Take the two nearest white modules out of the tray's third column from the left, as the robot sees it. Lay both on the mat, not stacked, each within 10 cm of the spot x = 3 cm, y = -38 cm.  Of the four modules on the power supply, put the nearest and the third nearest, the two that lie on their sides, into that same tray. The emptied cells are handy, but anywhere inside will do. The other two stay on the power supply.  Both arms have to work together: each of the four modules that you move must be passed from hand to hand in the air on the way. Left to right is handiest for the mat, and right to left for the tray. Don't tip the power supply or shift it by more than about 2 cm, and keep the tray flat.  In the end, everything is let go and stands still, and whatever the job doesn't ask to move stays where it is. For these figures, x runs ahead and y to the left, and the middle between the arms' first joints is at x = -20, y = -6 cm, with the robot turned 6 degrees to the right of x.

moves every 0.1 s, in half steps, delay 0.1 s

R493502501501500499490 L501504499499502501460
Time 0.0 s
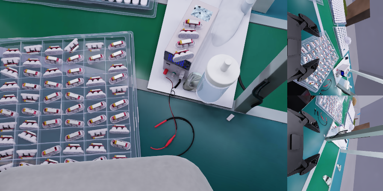C572 R603662269480557579597502523093e553643166 L390661307543557570584502446093e403644191

R487506504501498499490 L506506497499502501460
R456518511506494497491e473484474 L517520489494508508460
R430528519510490493495e455476460 L529534481490514512460e468466469
R397544519511486495500 L546550473482522519475e452450463
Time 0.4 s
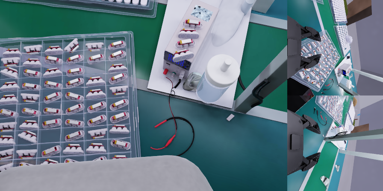C572 R598664271480555581597498525083e549642163 L391664305543560567582504443052e402642190

R383548524513484493500 L554564464478526523485
R376550526514484495500e474442440 L565570461477530525494
R372554521513484493500e486448450 L566572460477532525500
R372556518511484495500 L569572460477532525500
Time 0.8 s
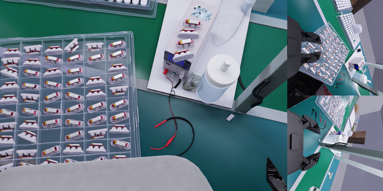C572 R577672277476547585593487534083e541634154 L401676299542576550570507429033e392634186

R370552523514482495500 L568574458475532526500e424458530
R373546525514484495500e502488490 L571572459475532526500e420464552
R372542524511486495500e516492491 L569572457477534525500
R368536522513484493500 L572568457478530520500
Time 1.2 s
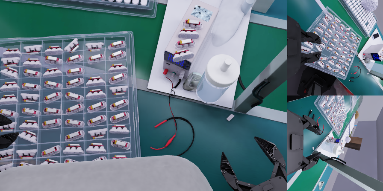C572 R553680283470540587588477541083e538631151 L412691291534590528553506416032e378627193

R366530524514484495500 L566566460481526521500
R369528527514484495500e518516513 L563558465487520512500
R372524530514486495500e531520518 L559552467491516508500
R368526525513484493500 L542542475496508504500
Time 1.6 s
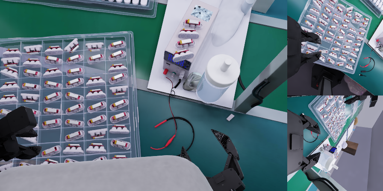C572 R529687288463533587582467547083e539633153 L424703284525596513540502408032e371627208

R368524525513484493500 L536532480
R386520524513486493500e520534536 L519520488
R402516524511488495500e534532537 L512510492
R435512512507490496500
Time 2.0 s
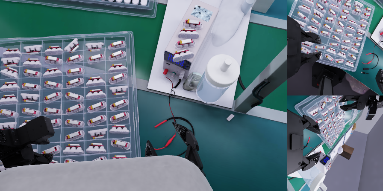C572 R506691293457527586575458550083e542639158 L430709281525596511537501407032e372629211

R462506506503494500500
R487504501e524504508
R494500500e524502505
hold
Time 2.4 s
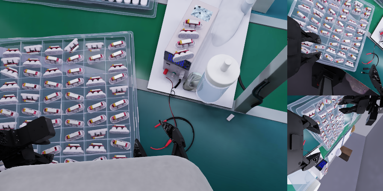C572 R499693294455526585573456552083e545641162 L430709281525596511537501407032e372630211

R496496501
hold
hold
L500504503
L500506503
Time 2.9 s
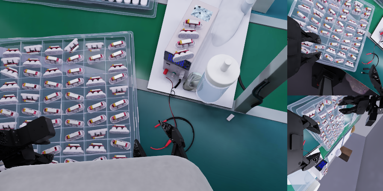C572 R499692294454526585573456552083e547641162 L430709281525596511537501407032e372630211

L501518504499500501500
L503530506497502503500
L503538506
L501540504
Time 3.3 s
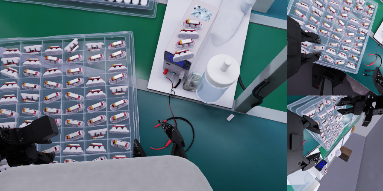C572 R499692294454526585573456552083e547641162 L430714282524597510537501407032e373631213

L500534500
L501528499
L501516499
L503506497
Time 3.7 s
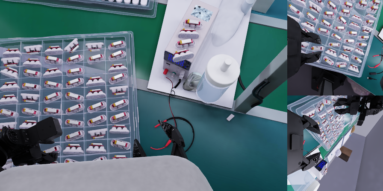C572 R499692294454526585573456552083e547641162 L430720282523597510537501407032e375633212

L501502499500500500468
L501502499500500500468
L500502500500500500476
L500500500500500500479
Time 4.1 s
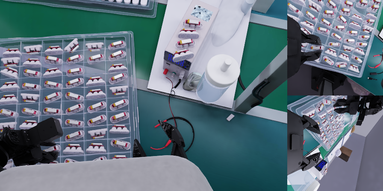C572 R499692294454526585573456552083e547641162 L430720282523597510537501407022e375634212

L500500500500500500479
L500500500500500500479
L500498500
L500494500
Re537500507 L500474500
Re548500510 L501458499
R496498498 L508444503499502499490
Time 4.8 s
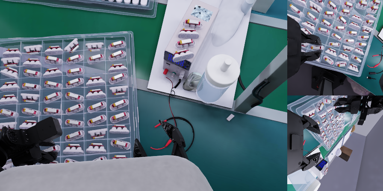C572 R499693294455526585573456552083e550641162 L430717282523597510537501407022e375633213

R496498498 L515438505496500496490
L546444520493500484490
Re527500508 L571454526488500476490
Re531500510 L595464537483498470490
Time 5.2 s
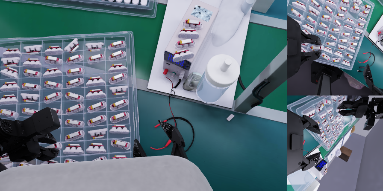C572 R499692294455526585573456552083e553641163 L436707283530595505537493407022e374634219

L612472543479498465490
R496498501 L620474547479498462490
L617474546479498462490e579554561
L620474544477498461490
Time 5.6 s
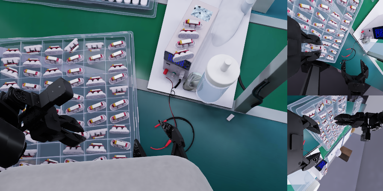C572 R499692294454526585573456552083e557641164 L458701290552585491534470411022e385643232

Re515500505 L622476542477496461490
Re517500506 L619474542476496462490
L617474541474498461490
L603476537479498465490
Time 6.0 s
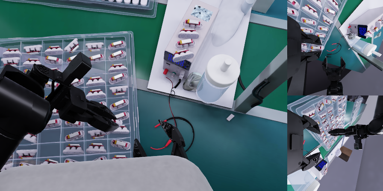C572 R499692294454526585573456552083e559641165 L482697298573565479524447419022e401651242

L587480531483498473490
L553486522489498483490
L528492512493500490490
L508496506
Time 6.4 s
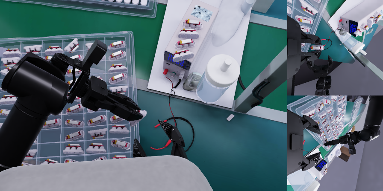C572 R499692294454526585573456552083e559641165 L497694303583550474515435425022e413653249

L503496503
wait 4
R499502501
R497502506
R489510518502498496500
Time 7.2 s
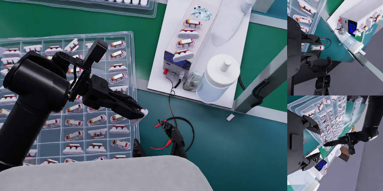C572 R499692295454526585573456552083e559642166 L498693303583548473514434426022e414653250

R482516528500498494500
R478516535502498496500
R476514539502498496500e497526541
R481512532e504520537
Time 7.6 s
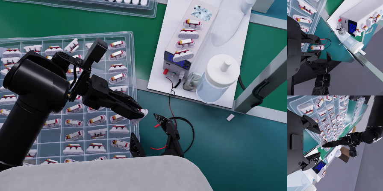C572 R495695300454527585571453553083e557645170 L498693303583548473514434426022e414653250

R484506524
R491508511
R497504506
R497502503500498500460
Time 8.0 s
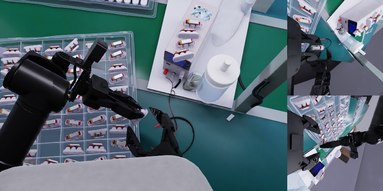C572 R493696304454527585570452553083e557648175 L498693303583548473514434426022e414653250

R497502503500498500460e511502509
R497502500500500500460
R499504499500500500460
R499504499500500500460
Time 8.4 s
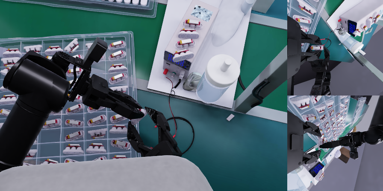C572 R493696305454526585570452553061e558648176 L498693304583548473514435426022e414653250

R499504499500500500460
R500504497
R500504497
R501504499
R500502500
R499504499
R501504499
R501502499
R500502500
R500504500
R501504499
R501502499
R500504500
R500504500
R501502499
R501502499 L500500500500500500517
R500504500 L499500499500500500516
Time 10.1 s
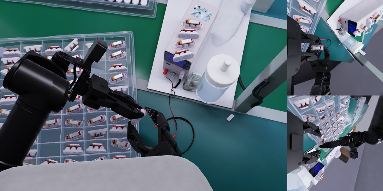C572 R493696305454526585570452553061e558648176 L498693304583548473514434426022e414653250

R500504500 L499500499500500500514
R500502500 L497502503501498501506
R503500494 L493500504
R506500489 L490498507e484494507
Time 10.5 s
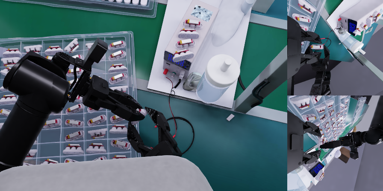C572 R493696304454526585570452553061e559648176 L498693303584548473513434426036e413653249

R531500471493496496490e535478479 L467494509503500503500e467490509
R554498458486494491490e552466468 L446490512505504506500
R588506453476490484490 L421496497511510509500
R605512451468488478490 L404506483518516513500
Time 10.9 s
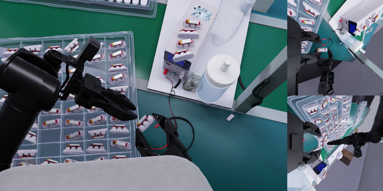C572 R500697298452535580566454560061e566643173 L491691303582549472512436424036e407651250

R623514459464486473490 L391524462522524518500
R619512460464484473490 L386534451525528521500
R624514463466484472490 L383540442525530523500
R624514463463482472490 L383538442526530522500e402442457
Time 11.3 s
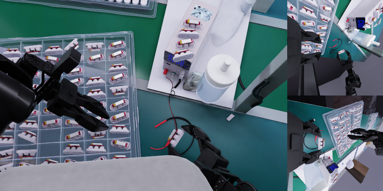C572 R523701288452563561550462578061e582633171 L471695295570563467504450414036e390645244

R626514465463482472490 L384536444526530522500e405432454
R627512469466484472490e559462540 L380538445526530525500
R626514467463484472490e555464544 L383536445526530522500
R627518466463484472490 L383536445526530522500
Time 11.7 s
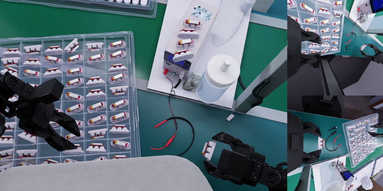C572 R550706277461587530531482593061e597624180 L446703282551579467488468406036e371630234

R620520473468486475490 L397532451522524521500
R611528473470488476490 L412526456518522516500
R586542477481492485490 L443516474512514510500
R566550485492494491490 L465508489507506507500
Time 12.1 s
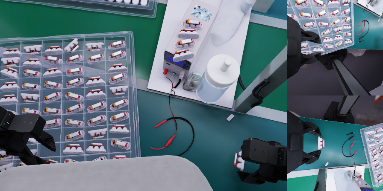C572 R569710272473596510522496598061e605618188 L431708273538588470477478405036e363619227

R543554484494498497490 L484502501
R530548491 L491500505
R513536496 L496500507
R503528497 L497500508
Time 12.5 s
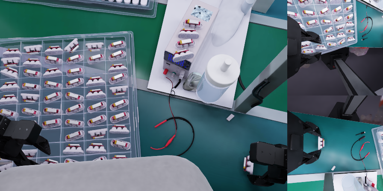C572 R577720270475597506520499598061e605618190 L428708272536589471476478405036e361616225

R500516500 L497500508
R500508500 L497500508
L498502507
L498502507
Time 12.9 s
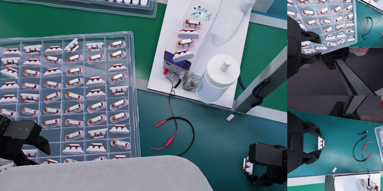C572 R577722270475597506520499598061e605620190 L428708272536589471476479405036e361616225

L498500504
L496500504
L496500504
L498500504
L498500504
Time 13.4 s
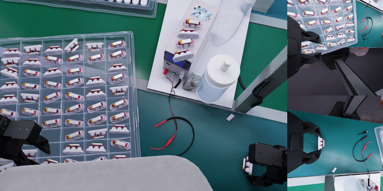C572 R577723270475597506520499598061e604620190 L428708272536589471476479405036e361616225

L498500504
L498502504
L498502504
L498500504
L496500504
L496502504
L498502504
L498502504
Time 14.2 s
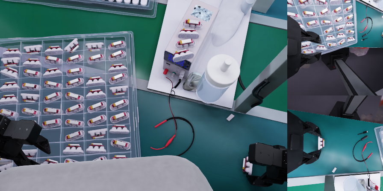C572 R577723270475597506520499598061e604620190 L428708272536589471475479405036e361616225

L496500504
L496500504
L497500506
L498502504
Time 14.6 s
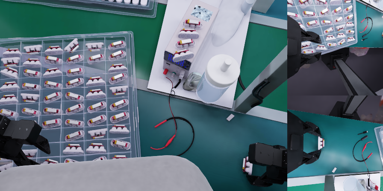C572 R577723270475597506520499598061e604620190 L428708272536589471476479405036e361616225

L498502504
L497502503
L496500504
L496500504
L498502504
L498502504
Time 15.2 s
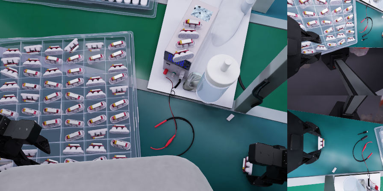C572 R577723270475597506520499598061e604620190 L428708272536589471476479405036e361616225

L498502504
L496500504
L496502504
R500500500500500500522 L497504503
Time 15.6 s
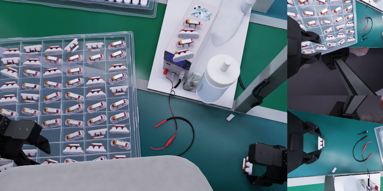C572 R577723270475597506520499598061e604620190 L428708272536589471476479405036e361616225

R500500500500500500522 L497508503
R500498500500500500519 L496522501
R500498500500500500510 L496534498
R500496500 L496540496
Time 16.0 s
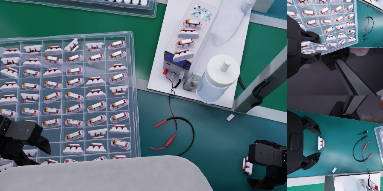C572 R577723270475597506520499598081e604620190 L428711272536589471475479405036e362617225

R500492500 L496542496501502501500
R500474500 L496534496
R503458500 L497528497
R486448508506502503500 L497516500
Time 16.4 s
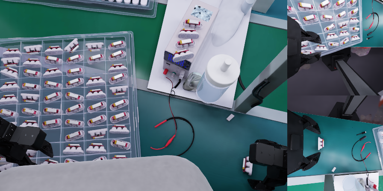C572 R577720270474596506520499598082e605619189 L427718271535589471474480406036e363619225

R468446513510504505500 L497508503
R451458515512506507500 L498504504500500500463
R444472519512506510500 L498504504500498500463
R457486510507506507500 L499502501500498500472
